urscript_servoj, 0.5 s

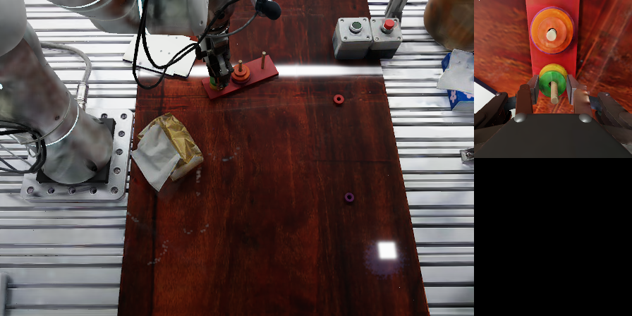R joints -33 -39 55 146 -75 58 65, 309 180 38, 1 0 -100, 39 -92 0, 35. Camera 360 -353 847, -1 38 -93, 100 0 0
servoj([-0.5714, -0.6730, 0.9561, 2.5493, -1.3100, 1.0116, 1.1381])
rq_move(161)

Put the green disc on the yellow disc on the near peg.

servoj([-0.5637, -0.6949, 0.9368, 2.5446, -1.3501, 1.0085, 1.1627])
rq_move(242)
